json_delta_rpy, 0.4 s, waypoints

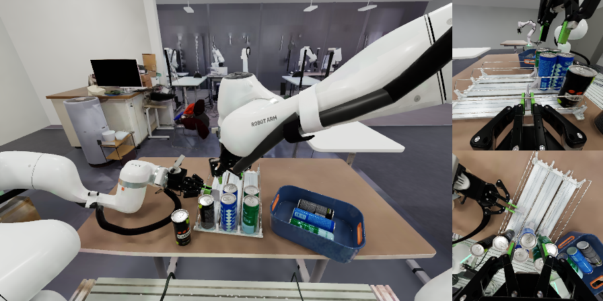R 361 11 185, 19 6 -98, 32 -95 1, 67. L 440 102 66, -13 -97 -21, -99 13 1, 13. Camera -155 7 569, 88 3 -47, 3 -100 -1

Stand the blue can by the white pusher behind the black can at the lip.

{"right": {"position": {"x": 0.1, "y": 0.3, "z": -54.0}, "rotation": {"roll": 0.3, "pitch": 0.1, "yaw": 0.1}}, "left": {"position": {"x": 0.1, "y": -0.1, "z": 0.1}, "rotation": {"roll": 0.0, "pitch": 0.0, "yaw": -0.1}, "grip": 0.14}}
